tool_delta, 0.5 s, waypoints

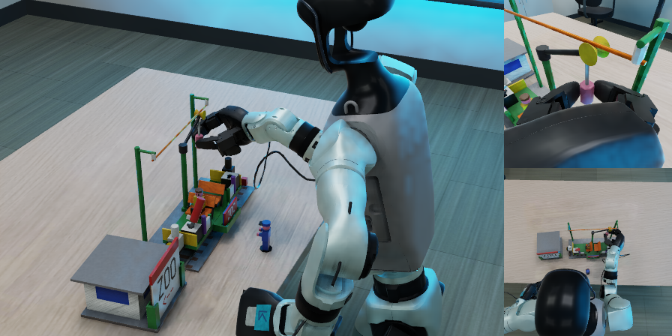R -111 712 1360, -88 33 -33, -36 -1 93, 15, tips -10 70 125, -9 92 122, -47 42 56. L 49 800 939, 40 57 72, -87 0 49, 30, tips 11 60 126, 12 98 130, 46 40 54. Camera 861, 0 50 87, 100 0 0

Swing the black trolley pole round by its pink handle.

R501498501501500500520t499495501i498506502m500500500 L500500500500500500506t500501500i500500500m500500500
